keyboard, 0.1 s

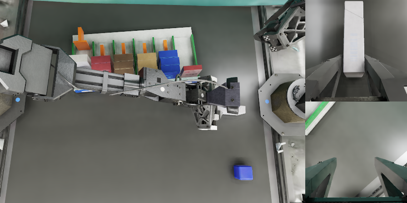R 295 461 288, -32 90 29, 67 0 74, 43. L 233 628 116, 74 68 -4, -6 1 -100, 19. Camera 677, 4 98 21, 100 -4 0

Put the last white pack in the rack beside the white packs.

R> x1 L> a10 r16 w4 i1 j2 x12
